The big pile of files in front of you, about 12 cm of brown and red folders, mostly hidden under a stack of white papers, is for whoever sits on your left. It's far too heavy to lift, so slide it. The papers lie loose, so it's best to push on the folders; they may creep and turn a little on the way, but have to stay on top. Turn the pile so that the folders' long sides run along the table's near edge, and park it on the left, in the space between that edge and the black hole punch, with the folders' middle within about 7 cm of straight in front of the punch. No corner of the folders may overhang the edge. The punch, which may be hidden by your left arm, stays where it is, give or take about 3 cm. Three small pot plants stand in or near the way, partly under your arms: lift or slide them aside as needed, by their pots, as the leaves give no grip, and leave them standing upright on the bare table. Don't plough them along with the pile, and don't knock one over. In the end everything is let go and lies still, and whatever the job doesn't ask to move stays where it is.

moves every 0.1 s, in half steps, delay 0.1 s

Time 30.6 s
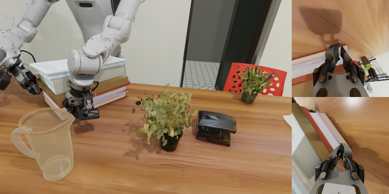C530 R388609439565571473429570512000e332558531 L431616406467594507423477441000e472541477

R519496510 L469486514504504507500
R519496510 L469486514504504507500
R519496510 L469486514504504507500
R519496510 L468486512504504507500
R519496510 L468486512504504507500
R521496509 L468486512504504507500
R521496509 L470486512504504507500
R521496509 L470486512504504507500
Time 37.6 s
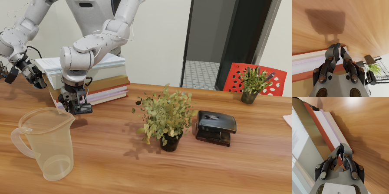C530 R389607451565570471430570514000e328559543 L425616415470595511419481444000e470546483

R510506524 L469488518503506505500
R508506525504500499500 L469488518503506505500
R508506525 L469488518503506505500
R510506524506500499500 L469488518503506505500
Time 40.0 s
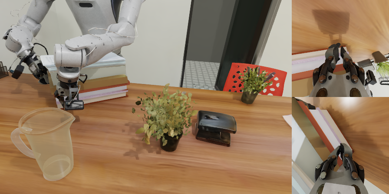C530 R388608464561573468432569527000e326557557 L419616424473595515413483455000e476548483

R508506523506500499500 L473490523505506505500
R508506523 L474488521506506507500
R508504523504500499500 L475488523503506505500
R508504523504502499500 L475488523503504505500
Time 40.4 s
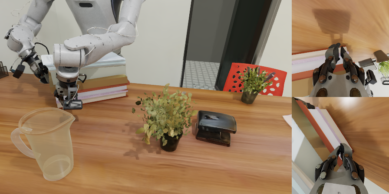C530 R388608466560573468433568529000e326556560 L418616425474595516411483457000e476548482

R508504523 L472490521503504505500
R507504521504502499500 L472488521505506505500
R508504523 L473488523503506505500
R510504522505500497500 L475488523503506505500
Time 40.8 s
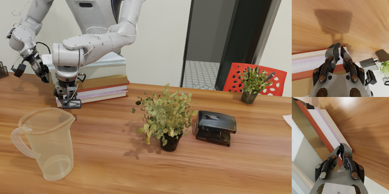C530 R388608468559574467433568531000e326556562 L417616427475595516410483459000e477548482

R510504522505500497500 L473488523506506507500
R507504521504502499500 L473488523505506505500
R508504523 L475488523503506505500
R508504523504500499500 L475488523503506505500
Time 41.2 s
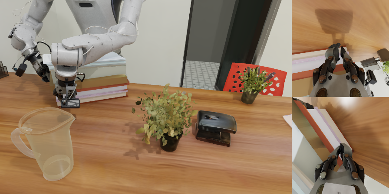C530 R389608471558574466434567534000e326555564 L416616428475595517409484461000e478548482

R508504523506502499500 L475488523505504505500
R507504521 L475488523505504505500
R509504520 L475488523503506505500
R509502520503500497500 L475488523503506505500
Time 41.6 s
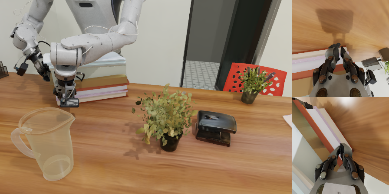C530 R389608473558574466435567536000e326555567 L416616430476595518409484463000e478548482

R508504523503502497500 L473488525503506505500
R508504516 L474488521504504507500
R507504513 L478488518506502507500
R506502509 L477488516505502505500e501496496
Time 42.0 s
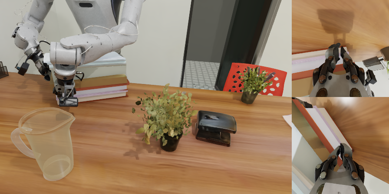C530 R389608475558574466436567537000e326554569 L415616431476595518408484464000e479548482

R506502509 L479488516505502505500
R506502509 L479488516503504505500
R506502509 L479488516503502505500
R506502509 L479488516503502505500
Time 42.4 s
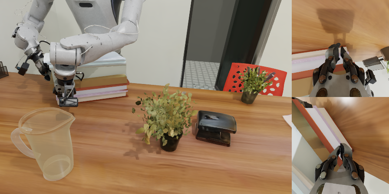C530 R389608475558574466436567537000e326554569 L415616431476595519408484464000e479548481

R506502507 L479488516503502505500
R506502507 L479488516503502505500
R506502507 L479488516503502505500
R506502507 L479488516505502505500
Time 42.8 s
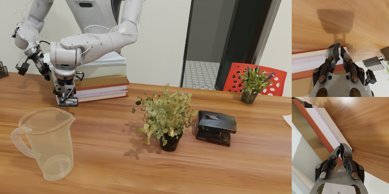C530 R389608475558574466436567537000e326554569 L415616431476595518408484464000e479548482

R506502507 L479488516505502505500
R506502507 L477488516504502507500
R506502507 L477488514504502507500
R506502507 L479488514503504505500
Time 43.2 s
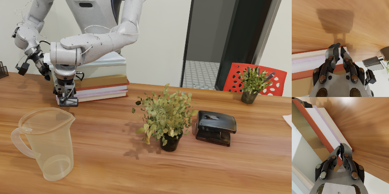C530 R389608475558574466436567537000e326554569 L415616431476595518408484464000e479548482

R506502507 L479488516503502505500
R506502507 L479488514503502505500
R506502507 L479488514503502505500
R506502507 L479488516503502505500
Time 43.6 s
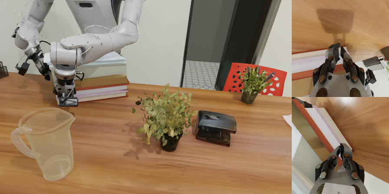C530 R389608475558574466436567537000e326554569 L415616431476595518408484464000e479548482

R506502509 L479488516505504505500
R507502511 L477488516505504505500
R507502513504500499500 L478488518503504505500
R508502515 L476488520503504505500
R509502518504502499500 L477488522503506505500
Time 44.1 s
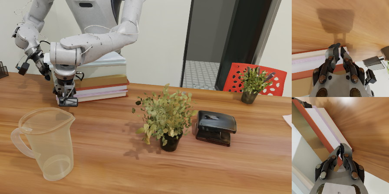C530 R389608475557575466436567538000e326554570 L415616431476595519408484465000e479548482

R511502520 L477488524503506505500
R512502522503502497500 L478488526505506505500
R512502522505502497500 L478488526505506505500e503496495
R512504522505502497500 L477488524505506503500
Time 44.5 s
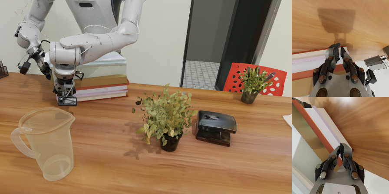C530 R390608478556575465437566540000e327554572 L414616433477595519407484467000e480548482

R511502518503502497500 L479488524503508503500
R511502520503502497500 L477488524503508505500
R512502522503502497500 L478488526503506505500
R514502521506504499500 L478488526505506505500
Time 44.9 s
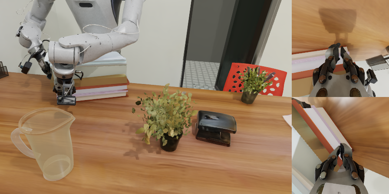C530 R390609480556575465438566542000e327553574 L414616435478595520406485470000e480548482

R514502521506504499500 L478488526505506505500
R514500521 L480488526505506505500
R516502523503500495500 L478488526505506505500
R514502521503502497500 L480488526503506503500
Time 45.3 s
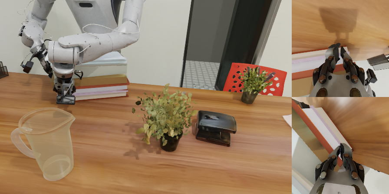C530 R391609482554576464439565546000e328553577 L413616437479595521405485472000e481548481

R514502521 L480488526503506503500
R516502523505502497500 L480488526505506505500
R516502521505502497500 L480488526505506505500
R516500521503502497500 L480488526503506503500
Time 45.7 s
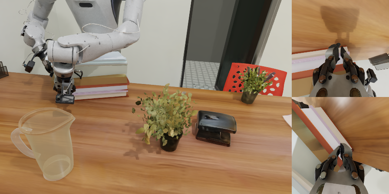C530 R392609485553577464440564548000e329552579 L413616439479595522404485475000e482548481

R516500521503502497500 L480488526503506503500
R516500523503502495500 L482488525505506503500
R516500521503502495500 L482488525505506503500
R514502521503502497500 L482488525503506503500
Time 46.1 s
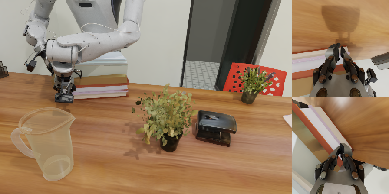C530 R393609487553577463442564550000e330552582 L412616441480595523404485478000e483548481

R513500519505502497500 L484488525503506503500
R516500521505502497500 L482488525503506503500
R515500519503502497500 L484488525503506503500
R516500521503502497500 L482488527505506503500
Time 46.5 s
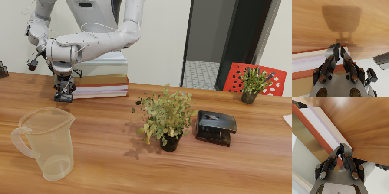C530 R394609490552577463443563553000e332551585 L412616442481595523403485481000e483548481

R516500521503502497500 L482488527505506503500
R516502521503502497500 L484488525503506503500
R516502521505502495500 L484488525503506503500
R516500521505502495500 L484488527505504503500
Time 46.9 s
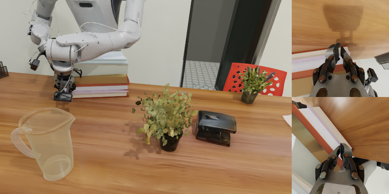C530 R394609492551577462445563555000e333550587 L412616444482595524402486484000e484548481

R516500521505502497500 L484488527505504503500
R516500521503502497500 L484488527503506503500
R518502520503502497500 L484488527503506503500
R518502520505502495500 L484488527503506503500
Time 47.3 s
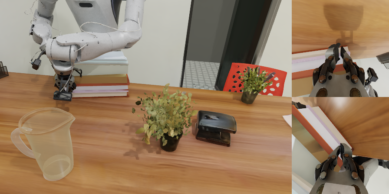C530 R395609494550578462446562557000e334550589 L412616446482595524402486486000e485548481

R518500520505502495500 L484488527504506501500
R518500522503502495500 L484488527504506501500
R518500522503502497500 L484488527503504503500
R518500522505502497500 L484488527503504503500
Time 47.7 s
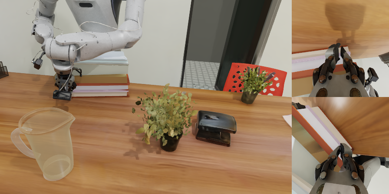C530 R396609496549578461448562559000e336549592 L412616448484595525402486489000e485547480

R520502522505502495500 L484488527505506503500
R520502522505502495500 L486488526504506501500
R520500522505502495500 L484488527502506501500
R520500522505502495500 L484488527503506503500
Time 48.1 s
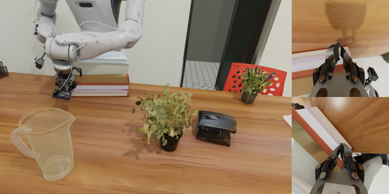C530 R397610499548579461450561562000e338548595 L412616450485595526401486492000e486547480

R520500522505502495500 L487488528503506503500
R520500522505502495500 L487488528505506503500
R520500522 L486488526504506501500
R519500520503502497500 L486488526504504501500
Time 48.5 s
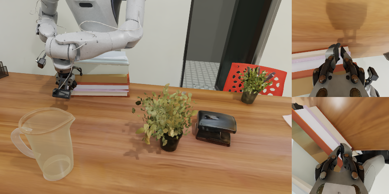C530 R399610501548579461453560564000e340547597 L412616452486596526401487495000e487548480

R519500520 L486488526503504503500
R522500523505502495500 L487488528503504503500
R522500523505502495500 L487488528504506501500
R522500521505502495500 L487488528504506501500
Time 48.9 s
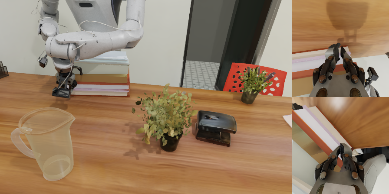C530 R400610503547579461454560566000e342546599 L412616454486595526401487497000e487548480

R522500521503502495500 L488488528
R522500521503500495500 L488488528503504503500
R522500521505500495500 L487488528502504501500
R521498519505502495500e520494515 L488488526502504501500
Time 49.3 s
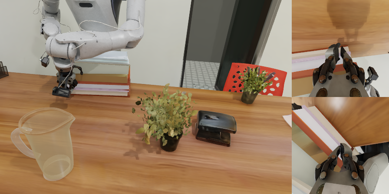C530 R401610505546579460456559567000e343545601 L412616455487595527401487499000e488547480

R521498519505502495500e521494517 L488488528502504501500
R521500517502500493500 L488488526
R518498512502498493500 L486488520
R515498509503498495500 L486488520
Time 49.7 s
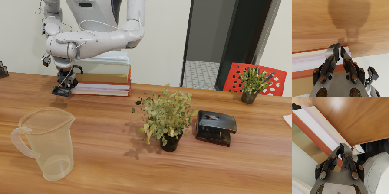C530 R402610507545580460457559569000e346544604 L412616457487596527401487501000e488548480

R515498509 L486488518
R515498509 L486488518
R515498509 L486488518
R515498509 L486488518
R515498509 L486488518
R515498509 L486488518
R515498509 L486488518
R515498509 L486488518
R515498509 L486488518
R515498509 L486488518
R498498507497494495500 L485490506505502503500
R481498505491490496500 L484490496
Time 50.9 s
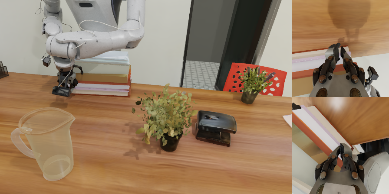C530 R402610507547579460457560568000e345543604 L412616457488595527401487502000e488547479

R467500506480478501500 L479492472501506504500
R454506505468472506500 L476494454499508502500e460462473
R466510513461464508500 L465496470494522500500e448454472
R482510517456458507500 L457496486487540497500
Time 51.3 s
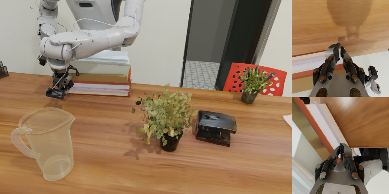C530 R398608507555569453449573546000e338536604 L408615451487595529402484508000e481543477

R490510517454458507500 L447494501485548500500
R489510513454458507500 L449494501485548498500
R491510513454458507500 L451494500485546498500
R488508509452458508500e482508480 L447492503485548500500e429456506
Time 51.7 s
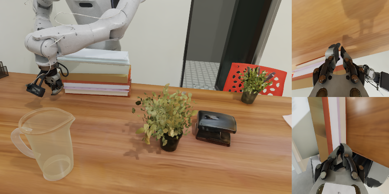C530 R398607510569552450439580500000e331531602 L398614450496598522410487542000e468535475

R492508508452458506500e489518480 L456496513489548499500e438460509
R491508504452460504500 L468496519490550494500
R491506504452460504500 L482498542499550494500
R490506502450460506500 L494498559504550493500
